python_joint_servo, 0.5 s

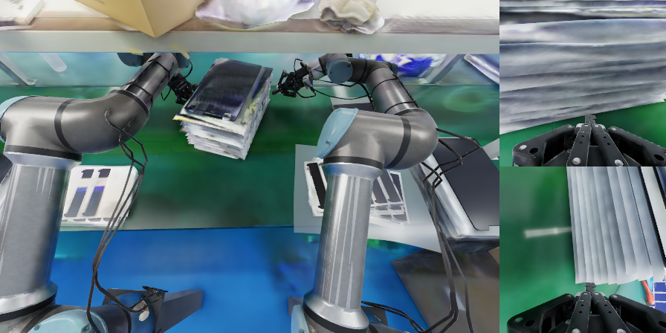R joints 82 -21 33 -87 -37 -2, 876 -85 48, -4 81 -58, 27 57 78, 0. L joints 89 -22 32 -72 -131 -51, 772 249 33, -37 -64 -67, -87 49 1, 0. Camera 130 -8 654, 49 2 -87, 6 -100 1
right.servo_j([1.425, -0.358, 0.574, -1.520, -0.648, -0.029])
right.gripper.move(0.000)
left.servo_j([1.550, -0.389, 0.564, -1.260, -2.281, -0.894])
left.gripper.move(0.000)

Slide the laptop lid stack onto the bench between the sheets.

right.servo_j([1.420, -0.319, 0.497, -1.462, -0.632, -0.011])
